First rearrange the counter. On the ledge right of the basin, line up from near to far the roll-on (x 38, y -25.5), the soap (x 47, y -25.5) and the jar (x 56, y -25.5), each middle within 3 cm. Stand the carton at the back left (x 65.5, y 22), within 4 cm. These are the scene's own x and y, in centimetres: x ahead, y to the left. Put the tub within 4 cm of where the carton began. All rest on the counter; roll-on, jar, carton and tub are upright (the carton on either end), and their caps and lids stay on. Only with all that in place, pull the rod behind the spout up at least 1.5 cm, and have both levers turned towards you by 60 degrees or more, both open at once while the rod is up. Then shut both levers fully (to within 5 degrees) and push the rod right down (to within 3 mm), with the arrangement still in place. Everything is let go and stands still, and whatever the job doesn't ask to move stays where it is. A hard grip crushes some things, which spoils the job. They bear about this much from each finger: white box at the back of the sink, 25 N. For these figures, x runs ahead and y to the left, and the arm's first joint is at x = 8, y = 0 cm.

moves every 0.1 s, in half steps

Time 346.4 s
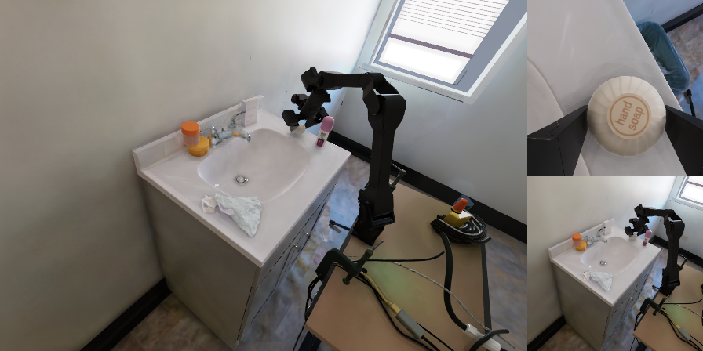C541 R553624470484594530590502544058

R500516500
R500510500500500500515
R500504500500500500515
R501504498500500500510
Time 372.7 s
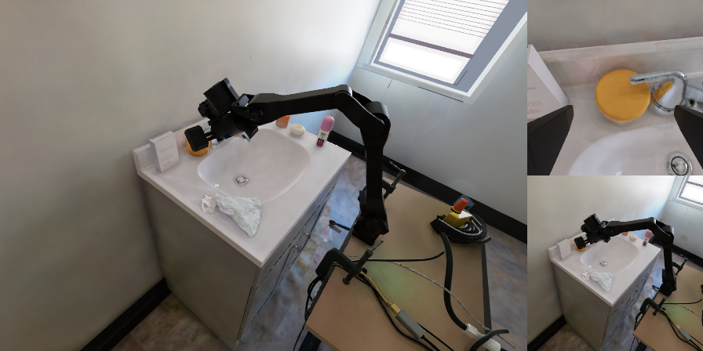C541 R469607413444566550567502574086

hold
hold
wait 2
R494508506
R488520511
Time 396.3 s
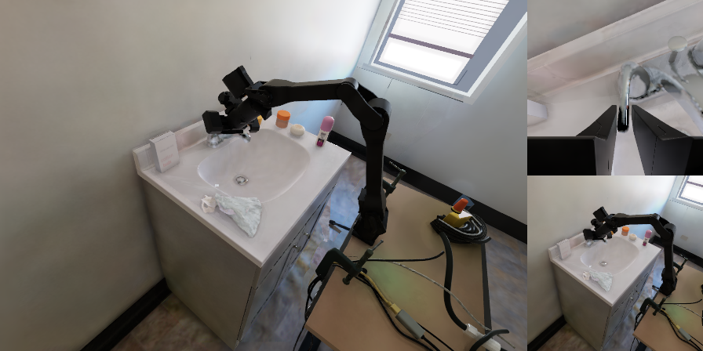C541 R479610424446576536574524563012

R512502510514484490500
R507498504506494495515
R507494498500500500515
R510484495500500500508
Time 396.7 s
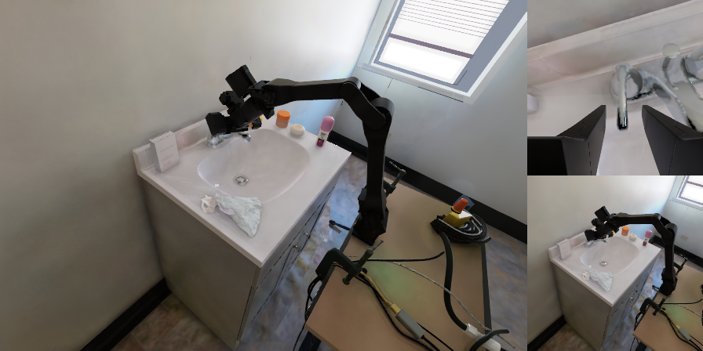C541 R481609425446576536571519568029

R513478492
R514476490
R514476490
R516476490
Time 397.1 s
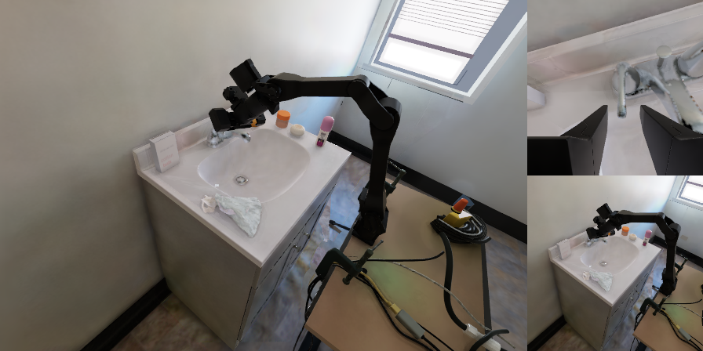C541 R483604423446576536571519568027

R513480492
R508490496
hold
hold
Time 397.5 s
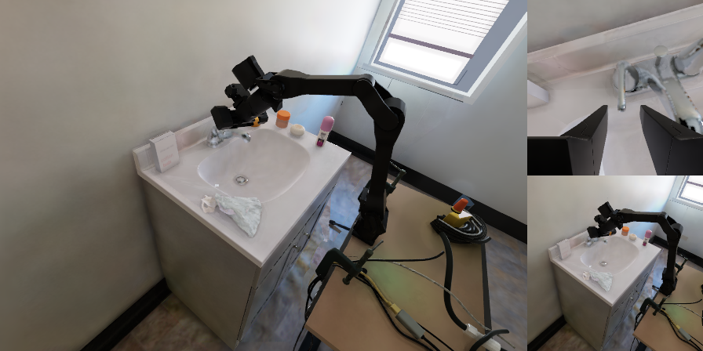C541 R485602422446576536571519568027

hold
R505502512506492495500
R507502523514484490500
R510502528517478486500
R510502528516476488500
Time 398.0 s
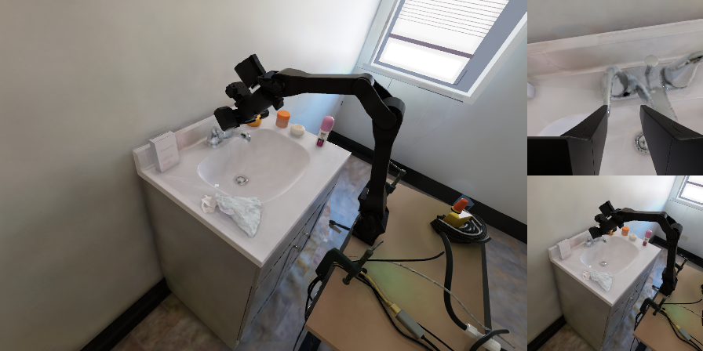C541 R486602426447576536564508576027

R510502528516476488500
R510502528516478488500
R508502528516478488500
R509502526516476488500
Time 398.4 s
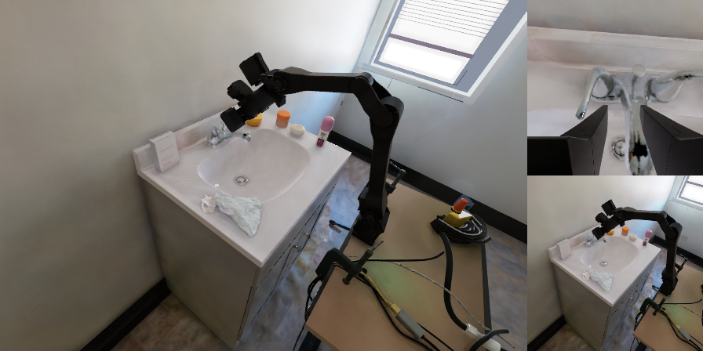C541 R488603432447577536551496586027

R509502526517476486500
R510500528519478487500
R508502528518478489500
R510502528516478488500
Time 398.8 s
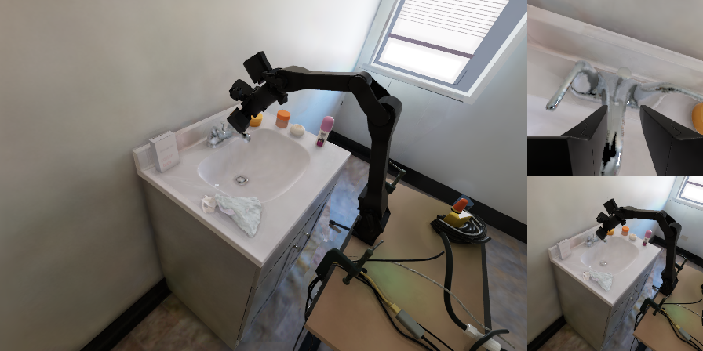C541 R490603437447577536536482592027

R508502528516478488500
R510500528516478488500
R510502528517476486500
R509502530516476488500
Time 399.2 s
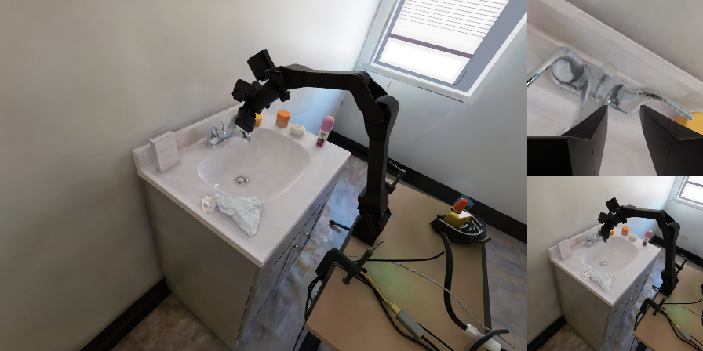C541 R492603443447577536518469593027

R510502528516478488500
R509502526516478488500
R508500528517478486500
R510502528517476486500
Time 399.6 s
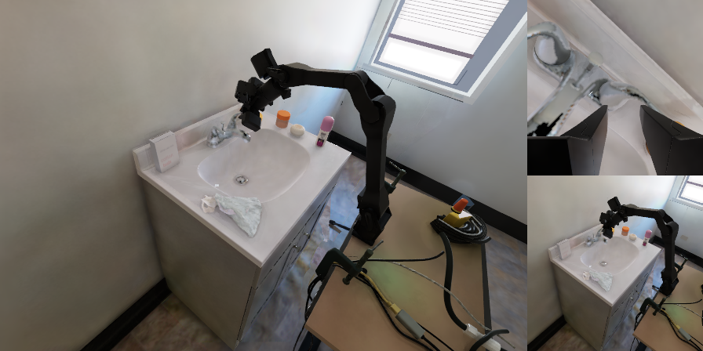C541 R494604448448578536501459591027

R510502528516478488500
R509502526516478488500
R508502528518478489500
R510500528516478488500
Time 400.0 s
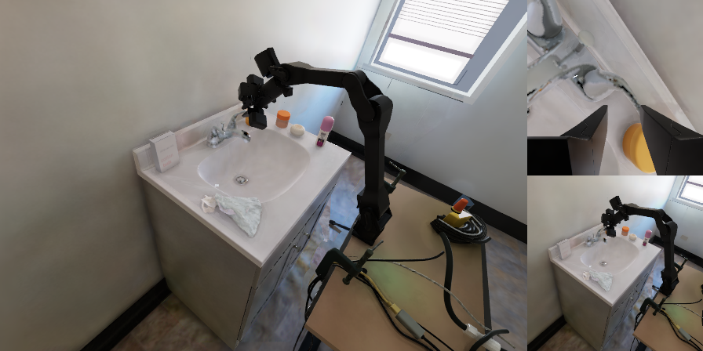C541 R496604454448578536483449585027

R510502528517476486500
R508500528516476488500
R508500528516478488500
R510502528516478488500
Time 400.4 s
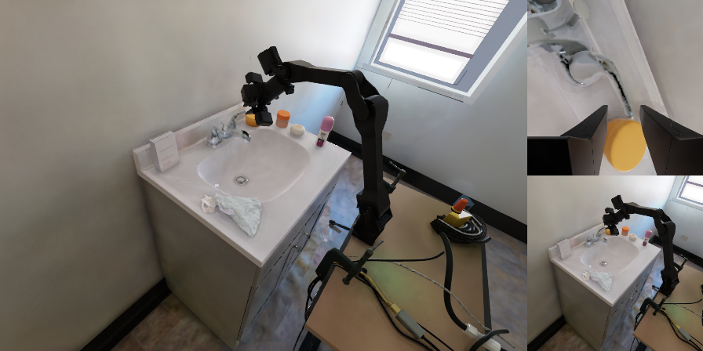C541 R498605459449578536466443575027

R499508523511486493500
R489520515503494497500
R484524512
R485520508500500500495
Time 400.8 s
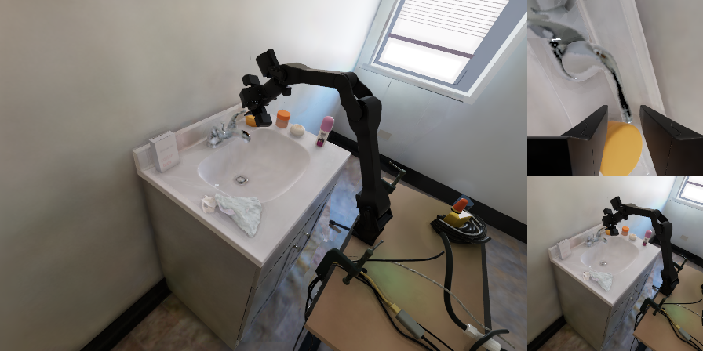C541 R496608462449578535461442571026

R489516509502500501495
R501508498492512506490
R512506489482524511492
R514502483478530516491
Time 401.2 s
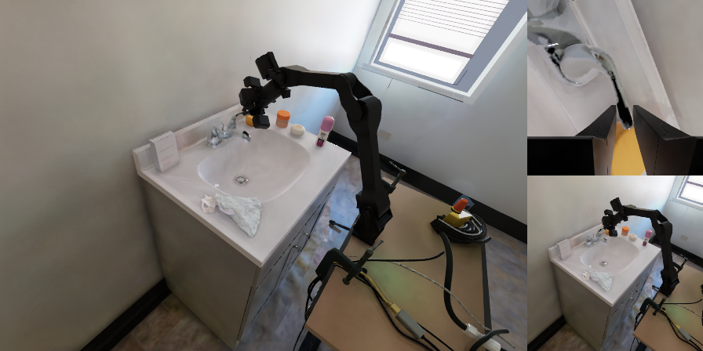C541 R497610462449578536472445579013

R513504479478530516500
R509502478480528517500
R509502478479526514500
R504502487487516508500
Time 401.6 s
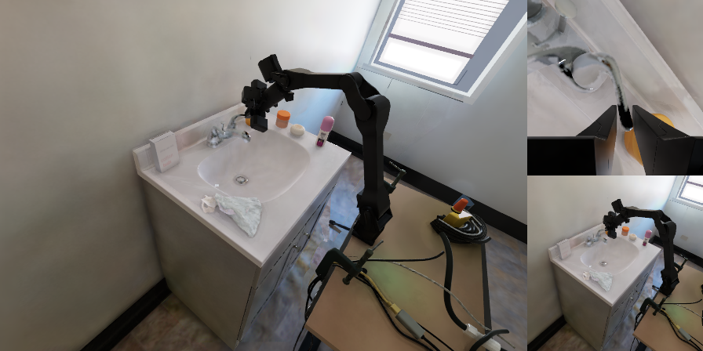C541 R499610458448578536493455589012

R502502486487516508500
R503502484486518510500
R501502484486518510500
R498500485489516509500
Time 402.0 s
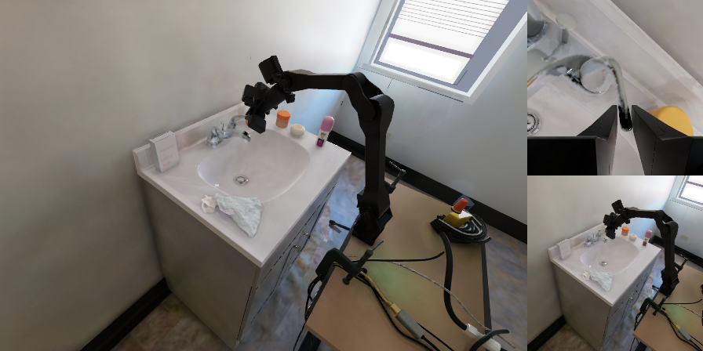C541 R499610455448577536507462592012

R498500485489516507500
R500500487489516509500
R499500489489512507500
R499502491490510505500
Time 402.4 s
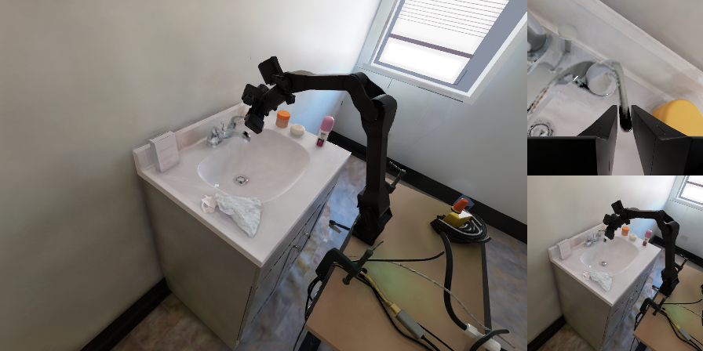C541 R499610453447577536518469593012

R497502491492510506500
R497502491492512506500
R499500491492512506500
R499500491492510506500
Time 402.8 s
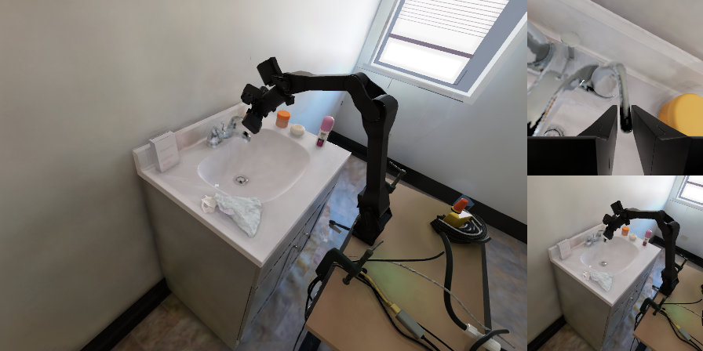C541 R498610451447577536526475593012

R498500493494508505500
R498500493494508505500
R497502491492508504500
R497500491492510506500
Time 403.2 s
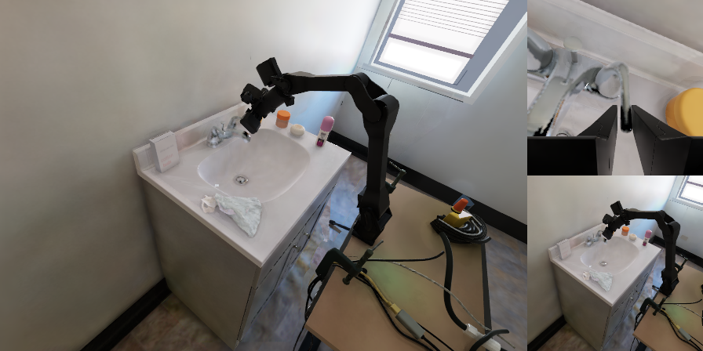C541 R498610450447577536533480592012

R495500490492510506500
R496500492492510506500
R497498495494508505500
hold
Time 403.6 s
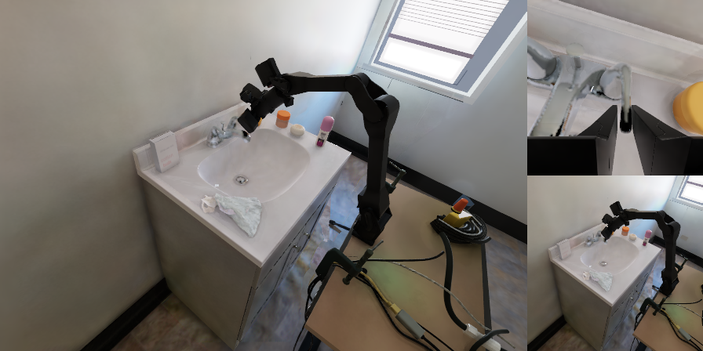C541 R497610448447577536539485591012

hold
hold
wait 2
R504500508508490494500
R508500515516478488500
